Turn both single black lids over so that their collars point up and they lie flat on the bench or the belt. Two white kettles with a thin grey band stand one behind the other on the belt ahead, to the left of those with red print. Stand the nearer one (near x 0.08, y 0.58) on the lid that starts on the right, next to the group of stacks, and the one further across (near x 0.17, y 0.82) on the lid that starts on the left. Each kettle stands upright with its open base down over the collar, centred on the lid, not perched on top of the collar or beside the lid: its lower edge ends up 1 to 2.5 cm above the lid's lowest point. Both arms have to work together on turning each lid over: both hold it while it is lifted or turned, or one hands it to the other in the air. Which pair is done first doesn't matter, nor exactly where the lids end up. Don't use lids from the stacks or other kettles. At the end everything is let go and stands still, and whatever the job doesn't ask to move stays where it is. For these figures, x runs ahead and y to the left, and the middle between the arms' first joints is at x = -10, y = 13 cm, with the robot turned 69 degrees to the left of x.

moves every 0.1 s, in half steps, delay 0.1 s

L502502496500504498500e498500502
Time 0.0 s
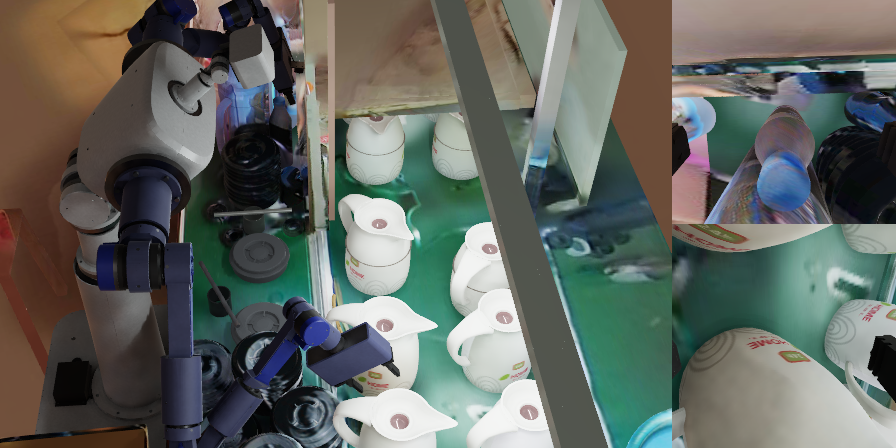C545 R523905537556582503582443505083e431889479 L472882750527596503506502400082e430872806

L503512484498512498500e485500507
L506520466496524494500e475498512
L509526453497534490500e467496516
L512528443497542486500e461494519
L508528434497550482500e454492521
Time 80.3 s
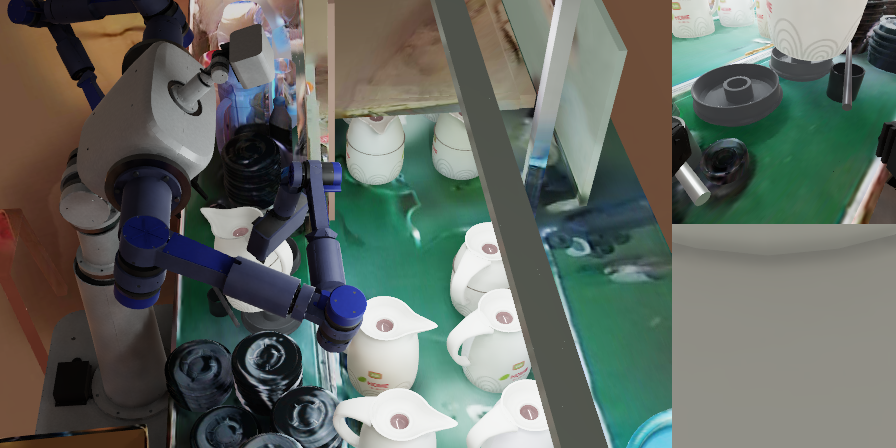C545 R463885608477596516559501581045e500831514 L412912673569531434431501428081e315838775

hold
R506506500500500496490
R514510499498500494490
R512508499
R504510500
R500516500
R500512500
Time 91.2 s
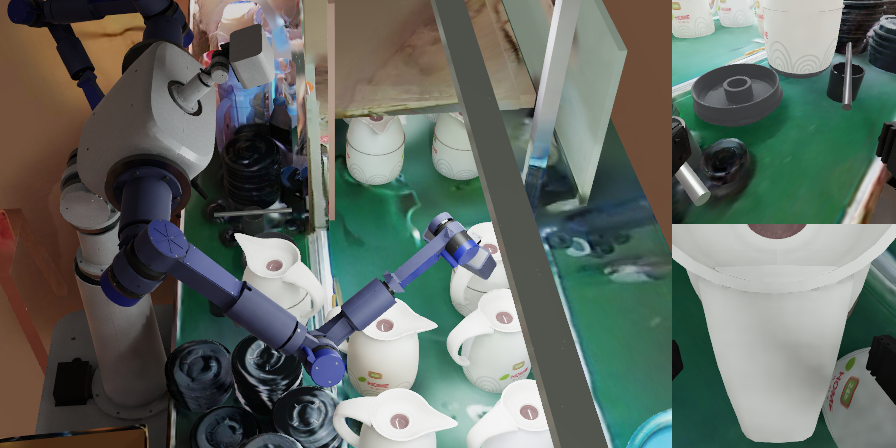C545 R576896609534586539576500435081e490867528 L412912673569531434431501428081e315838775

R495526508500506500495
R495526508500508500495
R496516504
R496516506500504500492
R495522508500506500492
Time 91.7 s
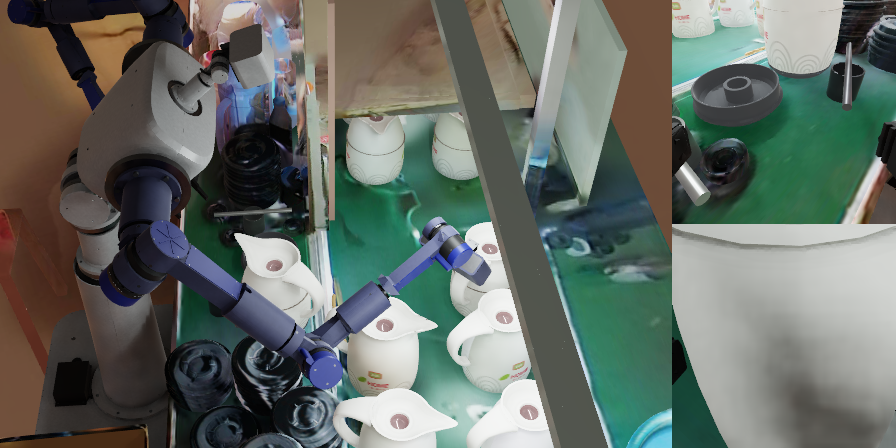C545 R575903610536586537572500431074e488870529 L412912673569531434431501428081e315838775

R498514506
R500514502500502500490
R500522504500502500491
R503516508500502500488
R509504511500500500491
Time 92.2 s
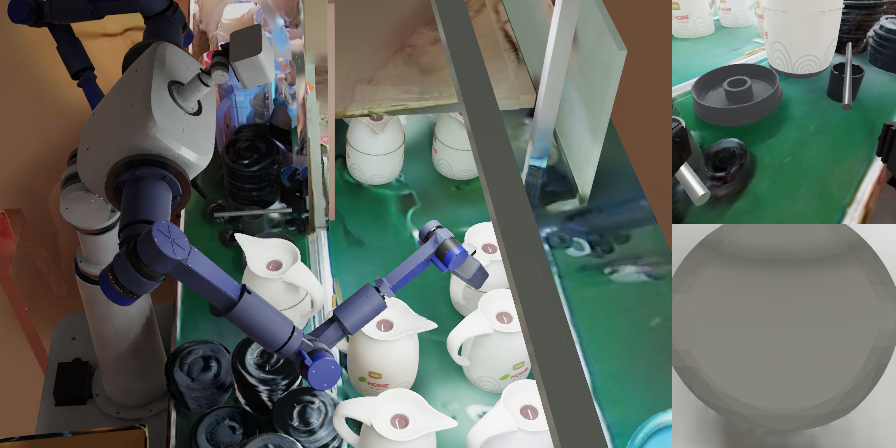C545 R575907611537586536570499429060e487872530 L412912673569531434431501428081e315838775

R511500511500500500490
R509500511500500500492
R507498509500500500487
R506498506500500500490
R504498504500500500460
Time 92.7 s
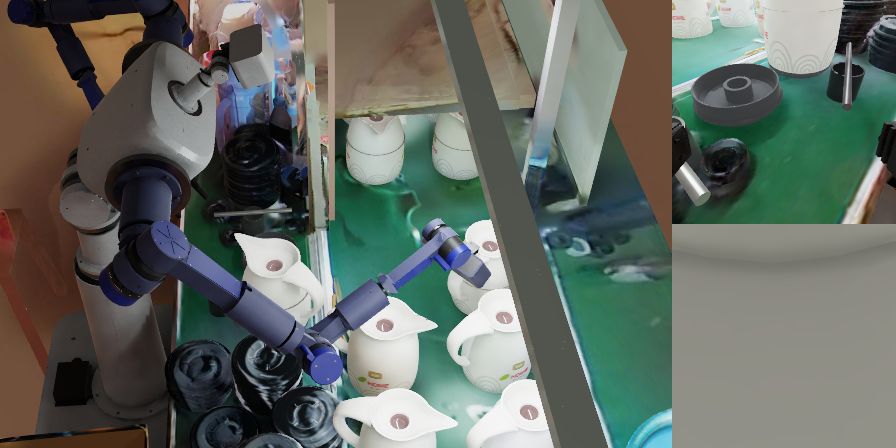C545 R577908614536586536570500429045e488872533 L412912673569531434431501428081e315838775

R504498504500500500460
R504500502500500500460
R500500500500500500460
R500492500
R500486500
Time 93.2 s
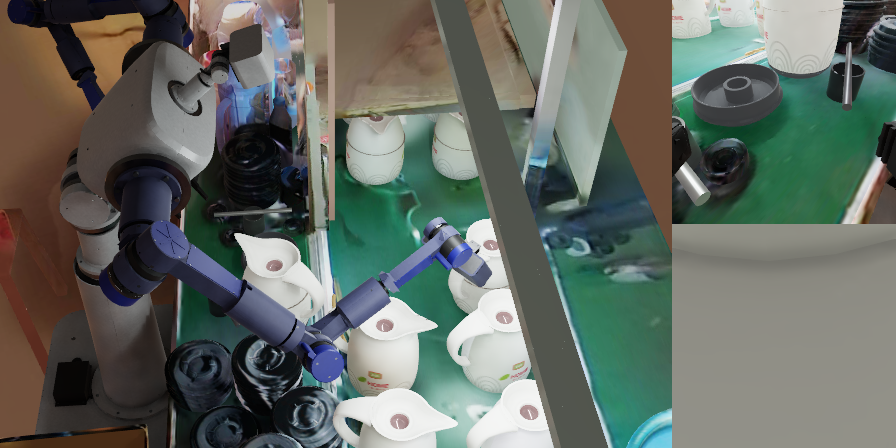C545 R577908614536586535570500429045e488871534 L412912673569531434431501428081e315838775

R500478500
R500474500
R496458500
R492446497
R488438495
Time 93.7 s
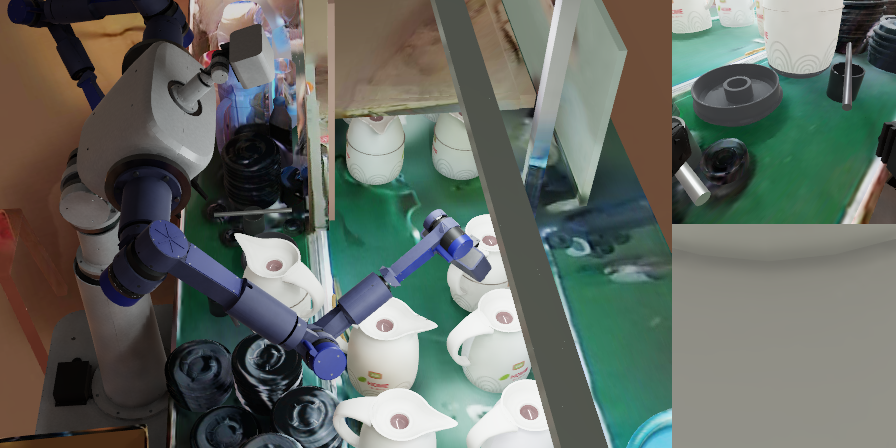C545 R576900614535587535570500429045e490868533 L412912673569531434431501428081e315838775

R483434491
R477436488
R475440488
R486466493
R498490498
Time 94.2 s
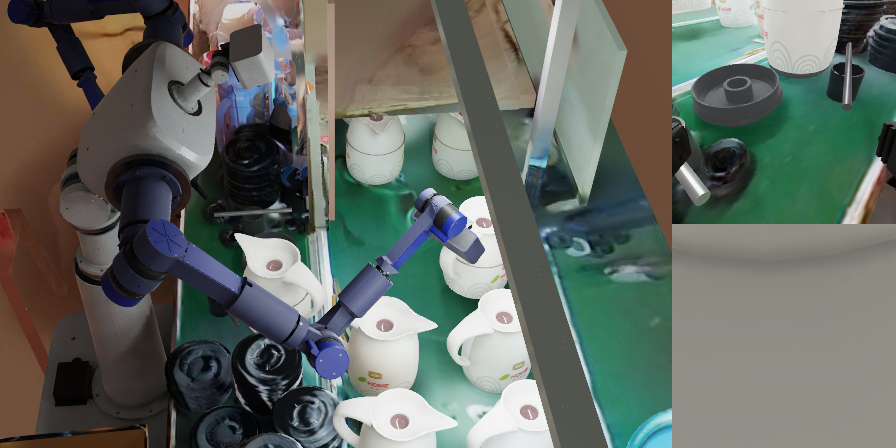C545 R570885611535587535570500429045e492864530 L412912673569531434431501428081e315838775

hold
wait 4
R494494506500494498490e502498500
R475482520496480496490e504490496
R449468537493460491490e510480495
R423456547491444489490e513474493
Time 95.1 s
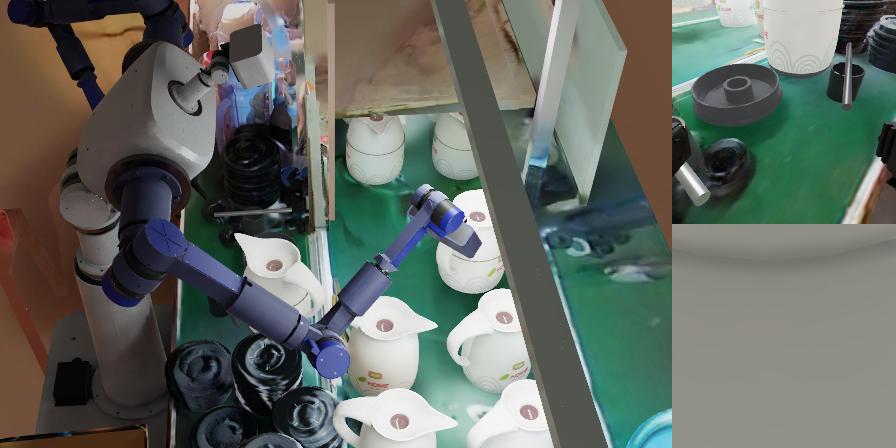C545 R565882615532587538581496441045e493862529 L412912673569531434431501428081e315838775

R401452547487432487490e515468491
R383454544485424485490e515464489
R371460535485420485490e515462487
R366468521483416483490e515460487
R369476505483420485490e513462487
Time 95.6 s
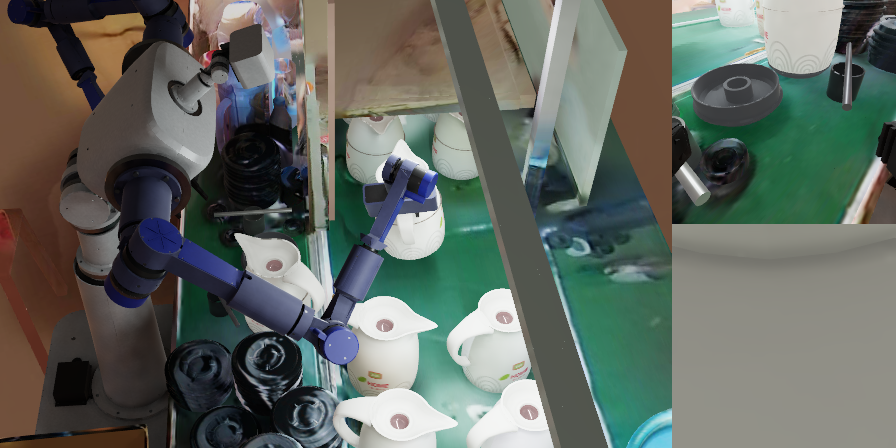C545 R532870627513589544597479515045e497853527 L412912673569531434431501428081e315838775

R382484494485428489490e511464489
R401490487487438491490e509470491
R427496485490454493490e507478492
R459498489494474498490e502486494
R486500495498492500490e502494498
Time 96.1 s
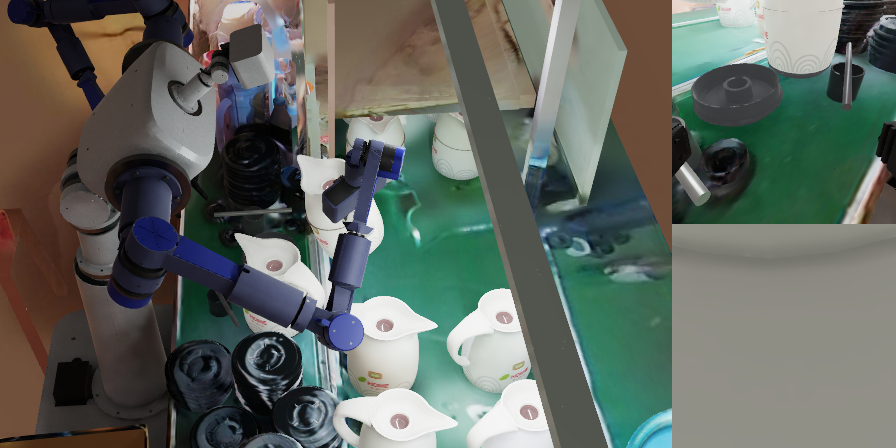C545 R508867624498593537575477562045e499846525 L412912673569531434431501428081e315838775

R498500500
hold
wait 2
R487504513498494502490e503498512
R451516547496478506490e507492545
R406530582491460509490e511484581
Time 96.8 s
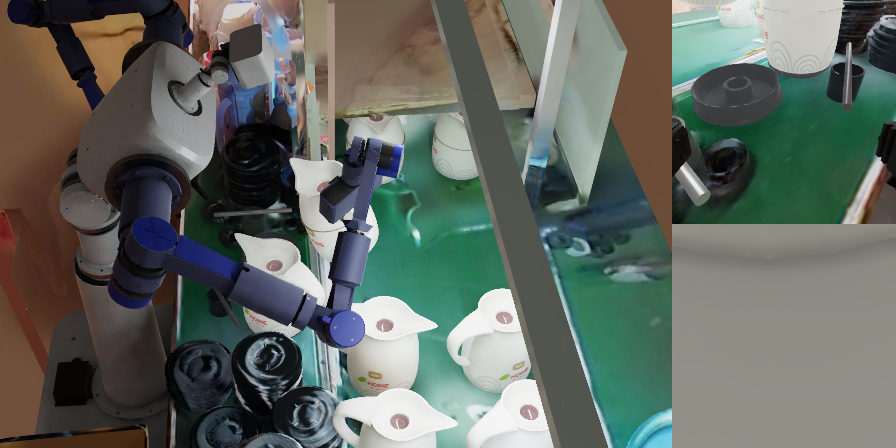C545 R504869628494593535571480567045e500844531 L412912673569531434431501428081e315838775

R373542598487448511490e509474611
R355548596483442511490e503468627
R354552580481444509490e493462628
R370550561482450505490e486462615
R401544537484462501490e484468591
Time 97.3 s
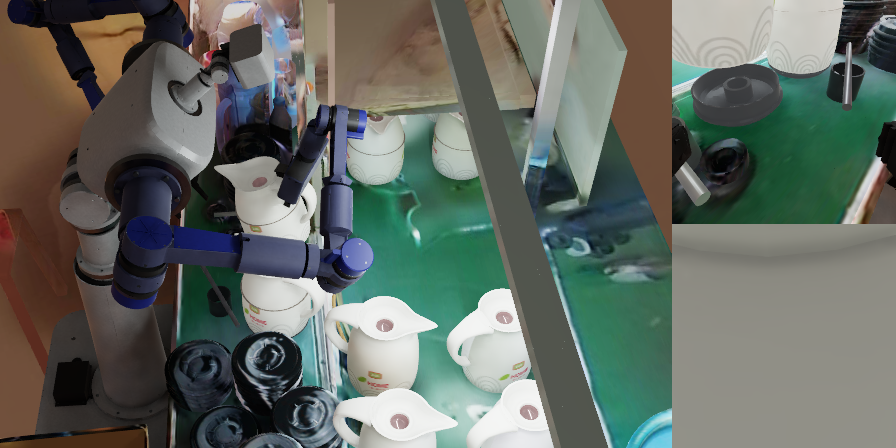C545 R468882650473596512530497595045e500837556 L412912673569531434431501428081e315838775

R443526520490478499490e488480555
R480508507496490500490e495492522
hold
hold
hold
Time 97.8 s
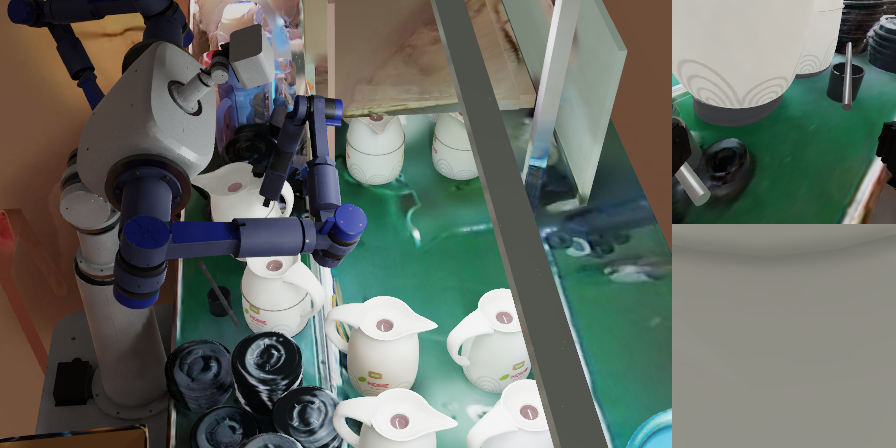C545 R461885653472596505520501598045e498833567 L412912673569531434431501428081e315838775

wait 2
R506504502500500498490
R512510505498500494490
R508506503
R502508500
R500516500
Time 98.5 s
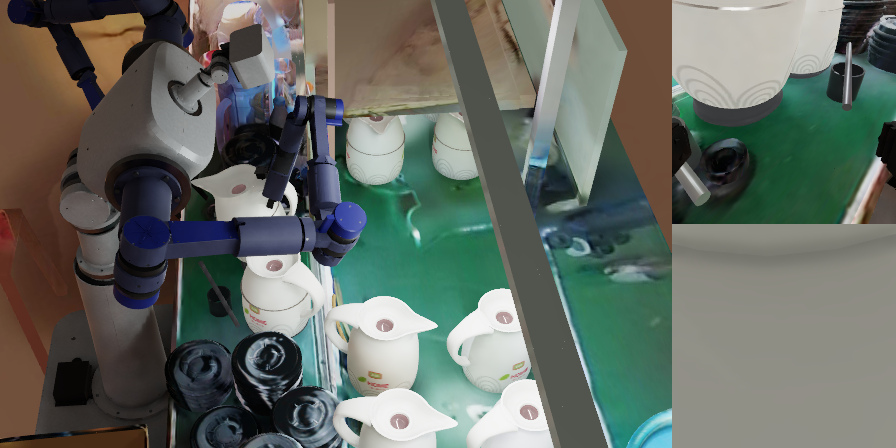C545 R463887653475597504520501598045e498833567 L412912673569531434431501428081e315838775

R500514500
R500514500
R502516500
R502514498
R508508499
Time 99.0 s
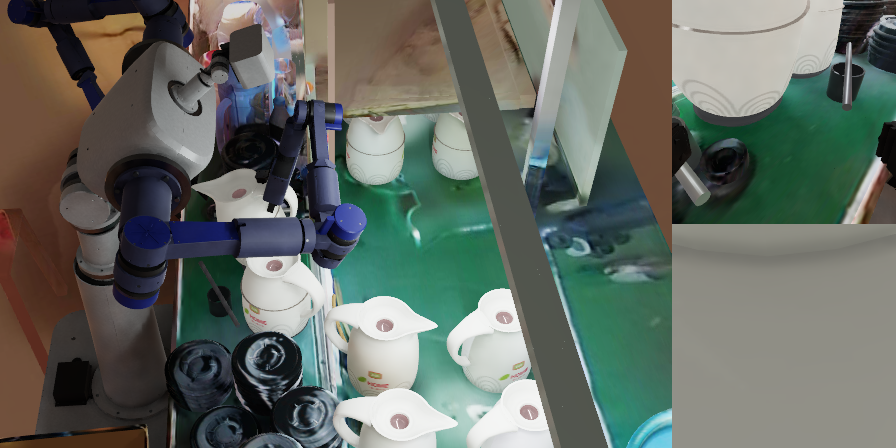C545 R463891654475597504520501598045e498834567 L412912673569531434431501428081e315838775

R512506499
R514506497
R516506497
R516506497502500502490
R516506497
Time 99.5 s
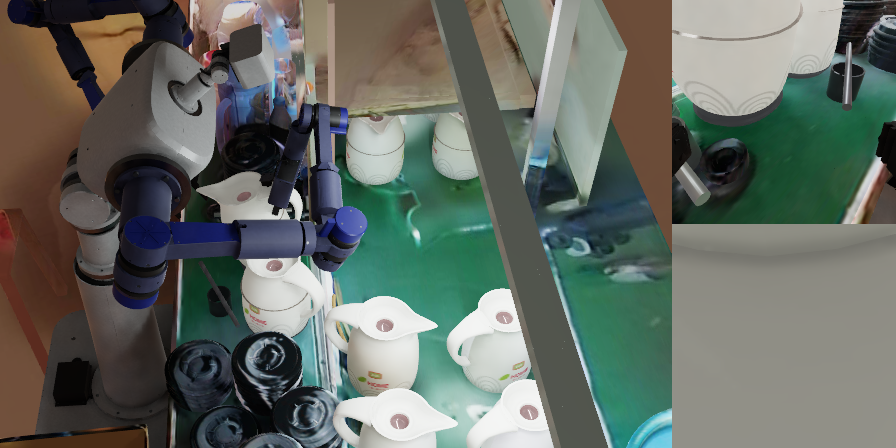C545 R466892653475597504519501598045e499835565 L412912673569531434431501428081e315838775

R516506497500500504490
R516508497500500506490
R516508497501502508490
R516508495501502508490
R508506497
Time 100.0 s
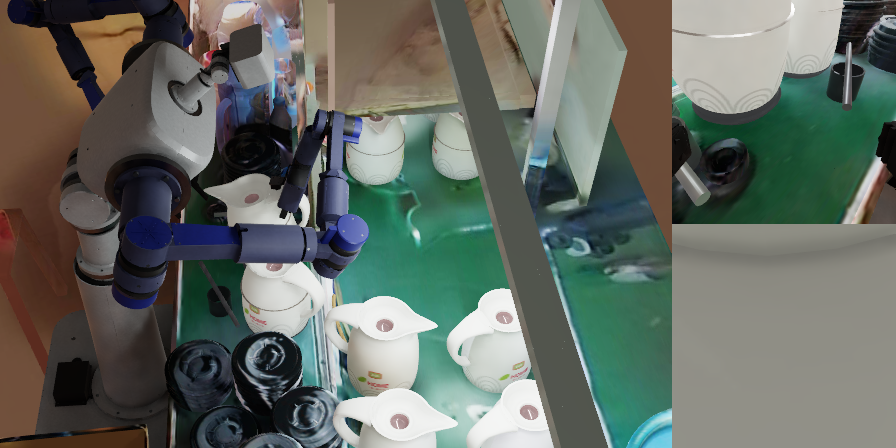C545 R471894652469595505520501598045e499838563 L412912673569531434431501428081e315838775

R508506499502500506490
R514508497501500508490
R514508497501500508490
R508506499
R508506499502500506490
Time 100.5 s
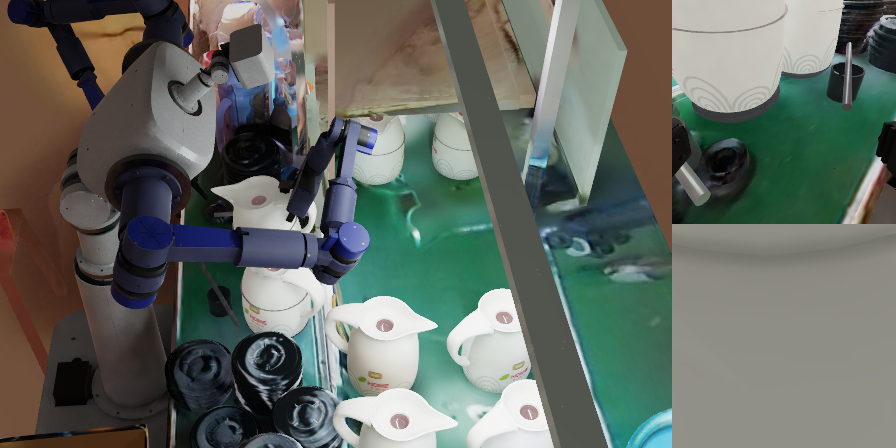C545 R474897651464593506521502598045e499840561 L412912673569531434431501428081e315838775

R512508497501500508490
R512510497501502508490
R508506499502500506490
R506506498502500506490
R508508499502500506490
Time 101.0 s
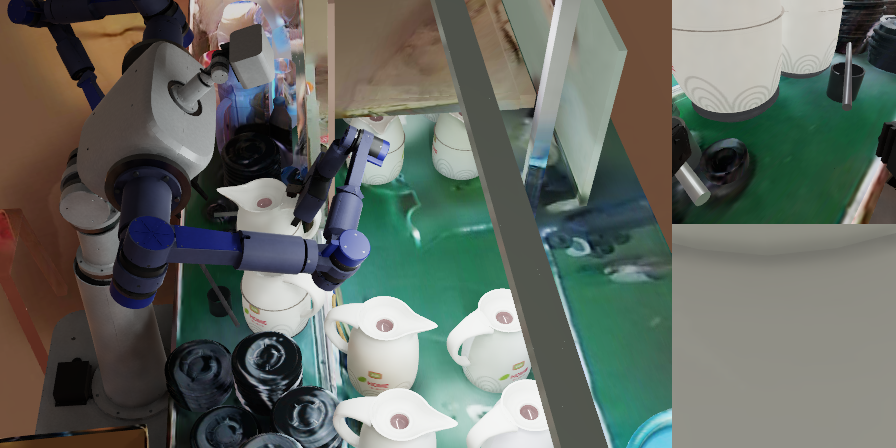C545 R476899651458590508520501598045e498843559 L412912673569531434431501428081e315838775

R510508499502500506490
R510506499500500506490
R506504498
R504504498502500504490
R504504498
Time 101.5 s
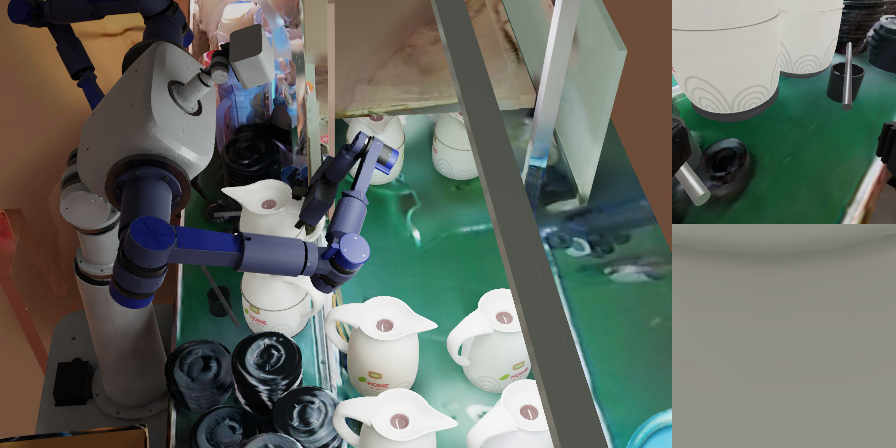C545 R479900650454588508520501598045e498844559 L412912673569531434431501428081e315838775

R504504500500500504490
R506504498500500506490
R504504498
R504504498502500504490
R504504500
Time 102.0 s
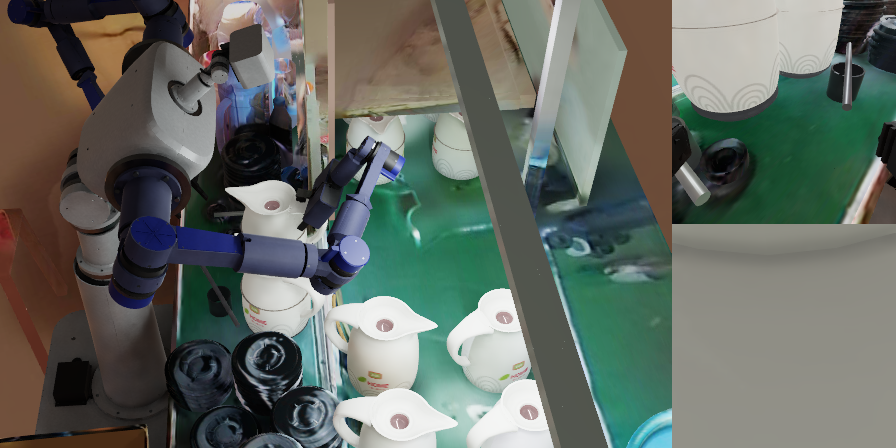C545 R480902650450586509520501598045e498845559 L412912673569531434431501428081e315838775

R502504500
hold
R500504500
R500504500
R500504498
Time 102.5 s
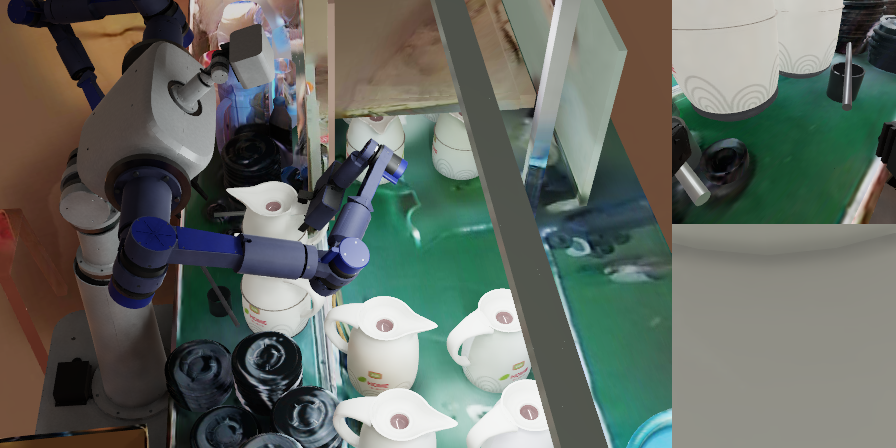C545 R481902650450586509520501598045e498846559 L412912673569531434431501428081e315838775

R500506500
R500506500
R500504500
R500504500
R500504500
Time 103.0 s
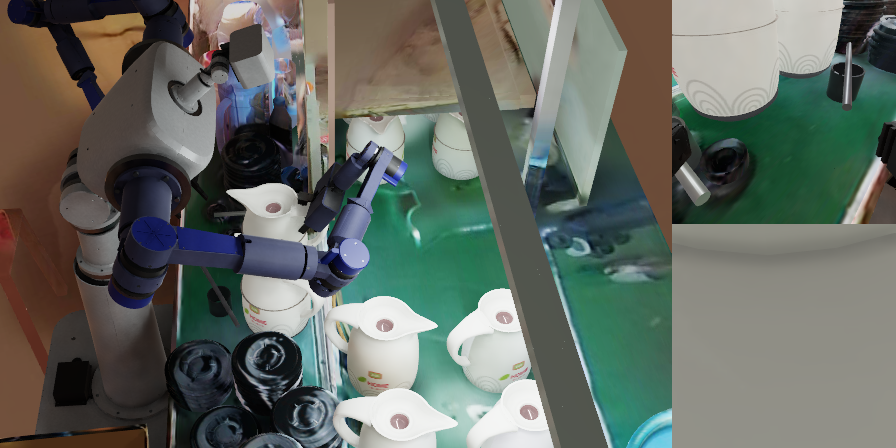C545 R481904650450586509520501598045e497847559 L412912673569531434431501428081e315838775

R498504500
hold
hold
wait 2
R500500500500500502514
R500500500500500500509
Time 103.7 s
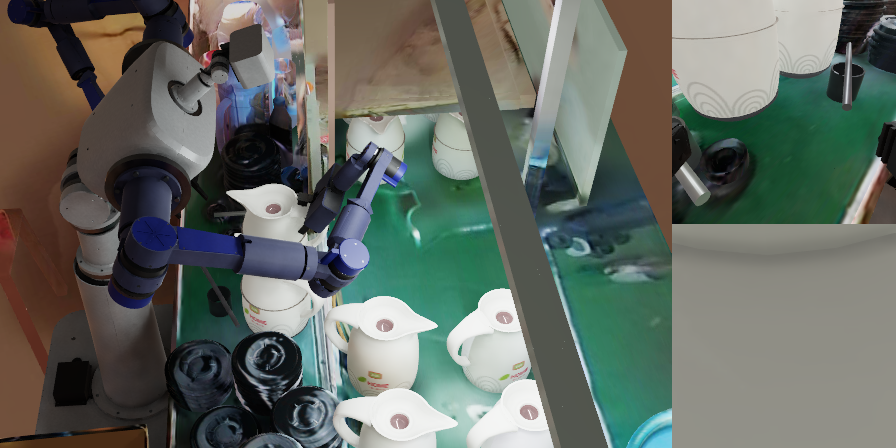C545 R481904650449586509520501598047e497847559 L412912673569531434431501428081e315838775

R500498500500500500506
hold
hold
hold
R502498500500500500510
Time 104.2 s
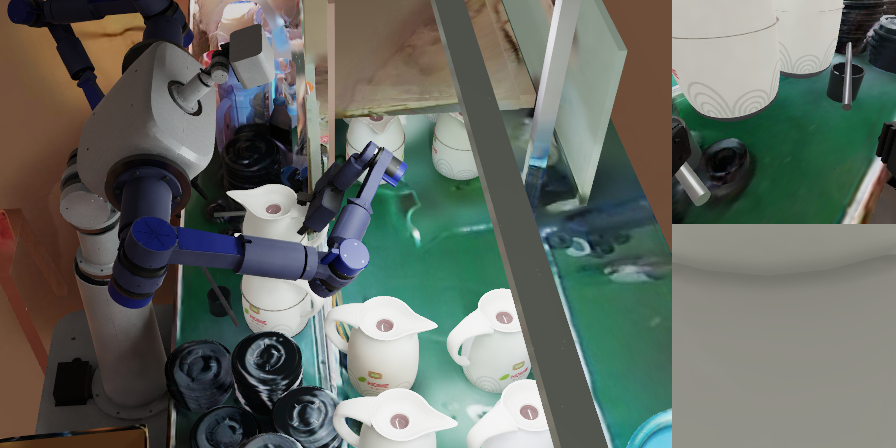C545 R480904650449586510520501598055e497847559 L412912673569531434431501428081e315838775

R504496500500500500510
R508488499500500500513
R512480497500500500509
R516462497500500500512
R518448497500500500509
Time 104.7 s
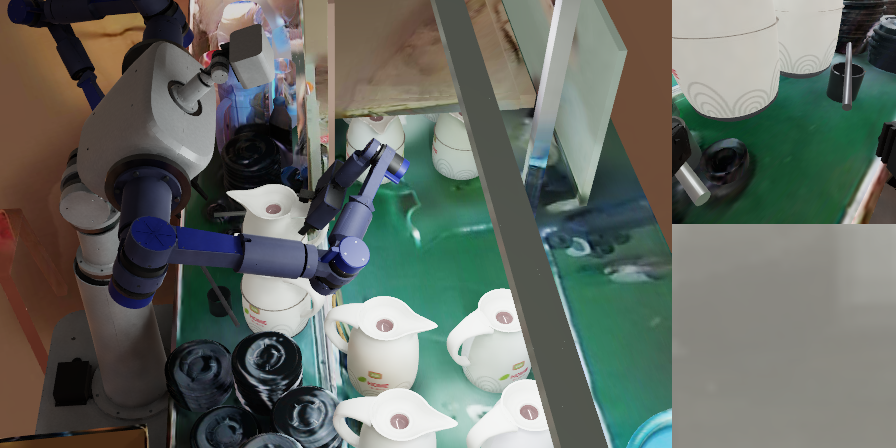C545 R482899650449586509519501598078e498844559 L412912673569531434431501428081e315838775

R520432497
R520420495
R518414497
R514410499
R508448499
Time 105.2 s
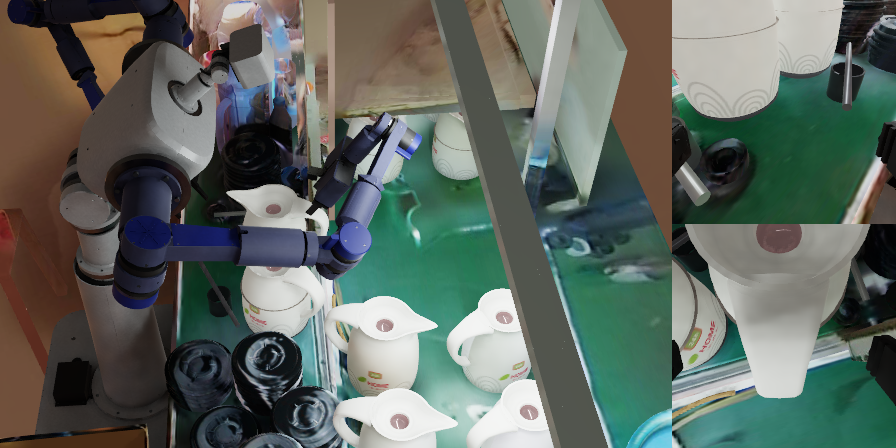C545 R487878649449585509519501598081e500835560 L412912673569531434431501428081e315838775

R504488500
hold
hold
hold
hold
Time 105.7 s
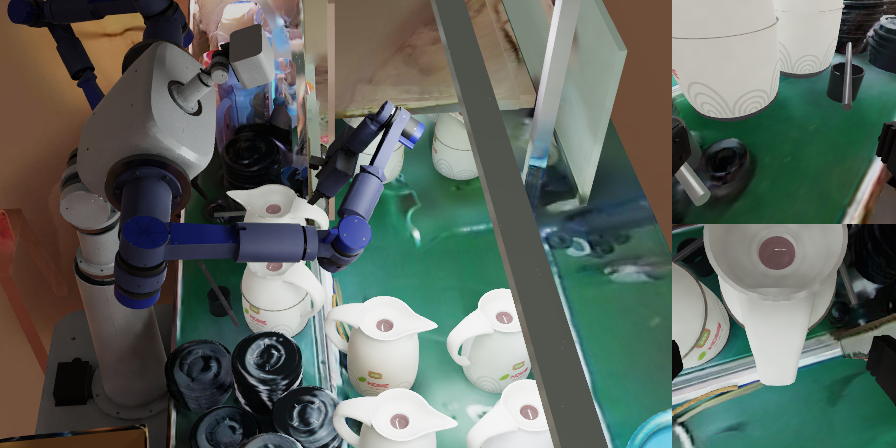C545 R488875649449585510519500598081e501831561 L412912673569531434431501428081e315838775

hold
hold
hold
hold
hold
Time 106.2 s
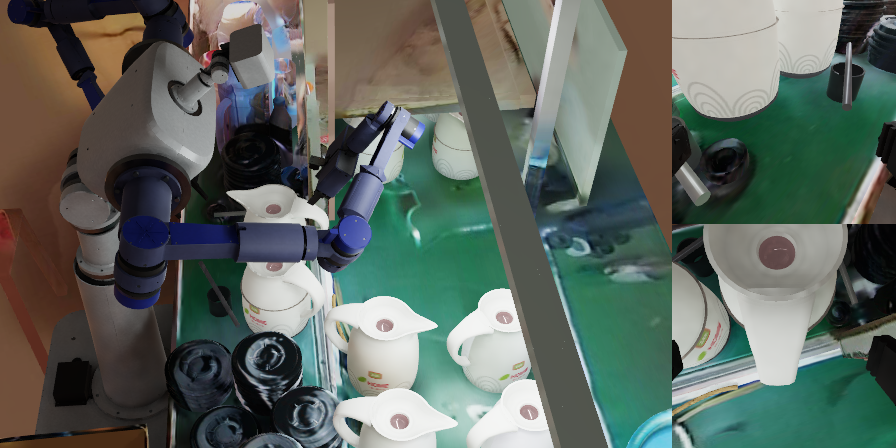C545 R488875649449585510520500598081e501831561 L412912673569531434431501428081e315838775

hold
hold
hold
hold
hold
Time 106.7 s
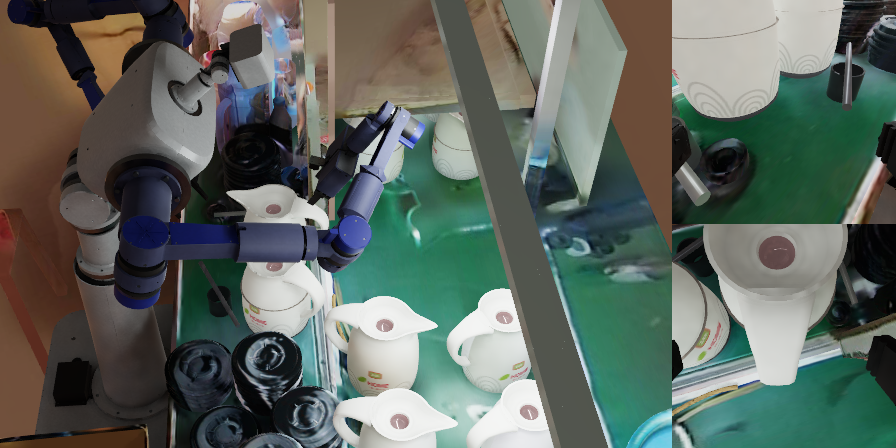C545 R488875649449585510520500598081e501831561 L412912673569531434431501428081e315838775

done
